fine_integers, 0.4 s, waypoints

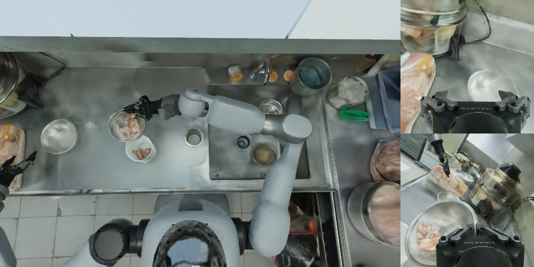R 439 261 277, 8 92 -39, 82 17 55, 5. L 287 697 154, 78 0 -62, 17 -96 21, 101. Camera 152 -5 1147, 21 -3 -98, -1 -100 3
43880,26131,27741,-11184,-20090,-13813,488,28733,69724,15420,27048,3673,12997,10091

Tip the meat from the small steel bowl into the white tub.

42875,27743,27537,-10807,-20506,-13738,0,28729,69748,15421,27053,3672,12996,10177
